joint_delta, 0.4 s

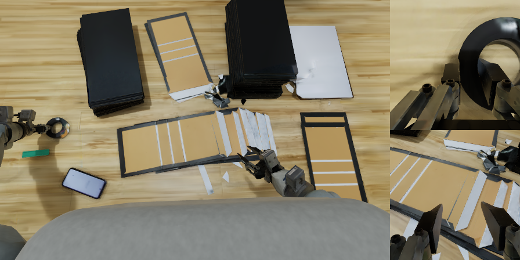R joints -119 54 30 119 11 -6 -14, 240 -183 208, 65 43 -63, 56 -83 1, 46. L joints 45 -41 -1 -29 -36 21 32, 412 641 22, 38 0 -93, -1 -100 0, 20. Camera 96 24 946, 30 -4 -95, -4 -100 3

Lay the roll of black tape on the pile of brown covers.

R501472499497494505470499 L533528485434477531485480
